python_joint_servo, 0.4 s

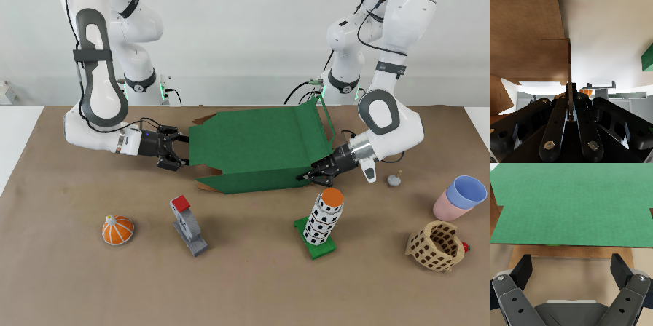R joints 3 6 0 -138 70 110 -141, 433 -166 80, -13 87 -47, 99 14 -1, 87. L joints 25 12 -39 -132 -72 131 -50, 518 160 68, 8 -83 -56, 99 10 -1, 4. Camera 1045 -31 878, -58 3 -81, 2 100 2
right.servo_j([0.048, 0.110, 0.006, -2.405, 1.227, 1.916, -2.463])
right.gripper.move(0.087)
left.servo_j([0.431, 0.216, -0.679, -2.304, -1.251, 2.283, -0.872])
left.gripper.move(0.004)

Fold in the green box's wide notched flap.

right.servo_j([0.084, 0.016, 0.036, -2.431, 1.272, 1.956, -2.383])
left.servo_j([0.424, 0.237, -0.678, -2.317, -1.252, 2.315, -0.841])
left.gripper.move(0.000)
